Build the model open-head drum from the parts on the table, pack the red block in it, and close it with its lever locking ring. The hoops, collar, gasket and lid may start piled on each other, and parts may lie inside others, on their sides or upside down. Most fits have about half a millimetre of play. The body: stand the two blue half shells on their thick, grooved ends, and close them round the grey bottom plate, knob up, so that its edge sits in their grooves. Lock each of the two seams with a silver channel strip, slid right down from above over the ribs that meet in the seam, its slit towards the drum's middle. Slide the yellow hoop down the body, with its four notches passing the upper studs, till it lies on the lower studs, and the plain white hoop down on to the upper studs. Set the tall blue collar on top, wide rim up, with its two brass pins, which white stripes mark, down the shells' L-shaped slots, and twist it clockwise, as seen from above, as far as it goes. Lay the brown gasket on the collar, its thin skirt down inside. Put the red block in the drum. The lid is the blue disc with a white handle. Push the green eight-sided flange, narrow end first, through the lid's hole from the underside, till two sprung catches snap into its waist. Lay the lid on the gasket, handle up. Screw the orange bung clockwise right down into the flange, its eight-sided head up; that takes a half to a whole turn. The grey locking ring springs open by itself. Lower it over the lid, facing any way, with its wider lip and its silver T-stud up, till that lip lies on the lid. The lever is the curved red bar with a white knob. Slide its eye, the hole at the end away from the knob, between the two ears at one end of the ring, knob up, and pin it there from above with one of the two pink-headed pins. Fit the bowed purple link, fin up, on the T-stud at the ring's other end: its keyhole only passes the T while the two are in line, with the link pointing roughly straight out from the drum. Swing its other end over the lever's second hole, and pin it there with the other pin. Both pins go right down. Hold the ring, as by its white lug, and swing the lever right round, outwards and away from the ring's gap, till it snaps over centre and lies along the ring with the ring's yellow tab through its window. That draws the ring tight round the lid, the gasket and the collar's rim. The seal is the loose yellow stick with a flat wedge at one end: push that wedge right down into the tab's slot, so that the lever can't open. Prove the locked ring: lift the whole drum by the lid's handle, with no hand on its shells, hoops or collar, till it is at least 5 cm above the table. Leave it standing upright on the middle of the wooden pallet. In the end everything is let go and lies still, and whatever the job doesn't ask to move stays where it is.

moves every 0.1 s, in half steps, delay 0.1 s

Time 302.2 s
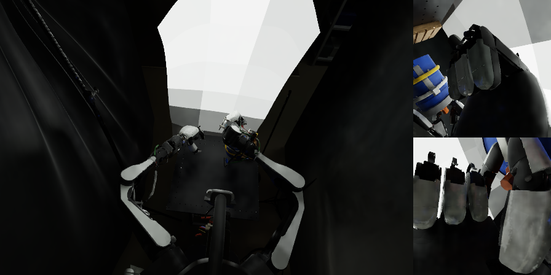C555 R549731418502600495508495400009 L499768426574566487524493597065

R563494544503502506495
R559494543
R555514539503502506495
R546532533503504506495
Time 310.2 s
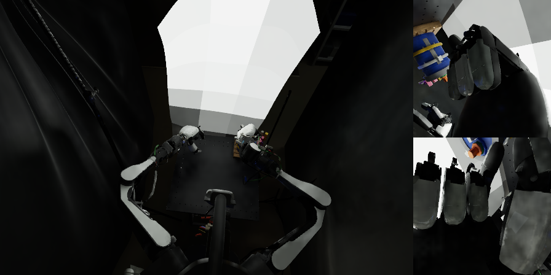C555 R563732398500600498509498400017 L499768426574566487524493597065

done
